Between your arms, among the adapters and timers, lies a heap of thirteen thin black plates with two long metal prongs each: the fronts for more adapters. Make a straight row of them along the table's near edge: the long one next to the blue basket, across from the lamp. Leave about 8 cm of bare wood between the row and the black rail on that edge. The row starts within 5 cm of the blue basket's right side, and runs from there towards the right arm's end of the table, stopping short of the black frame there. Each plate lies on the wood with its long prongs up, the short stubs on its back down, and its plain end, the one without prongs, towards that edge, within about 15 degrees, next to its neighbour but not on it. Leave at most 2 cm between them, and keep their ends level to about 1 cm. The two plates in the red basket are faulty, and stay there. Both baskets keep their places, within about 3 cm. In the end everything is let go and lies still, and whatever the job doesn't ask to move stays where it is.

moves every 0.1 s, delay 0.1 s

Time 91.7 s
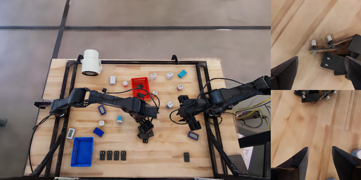C566 R560728312450586486474501596031 L510747310517598493560485422061

L504516495
L506521494499501500500
L505521495
L503519497
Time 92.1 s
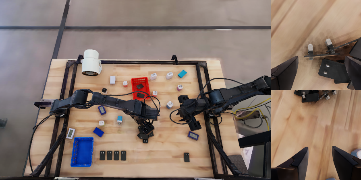C566 R560728312450586486474501596031 L512755309516598492560484421061

L502513499
L502508499
L501504499500500500483
L500502500500500500483
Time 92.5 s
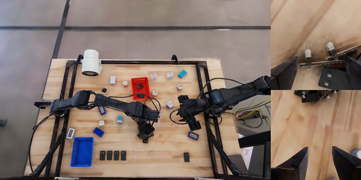C566 R560728312450586486474501596031 L512758308516598492560484421058

L500500500500500500488
L500500500500500500492
L500500500500500500492
L500500499500500500492
L500497500
L499494500
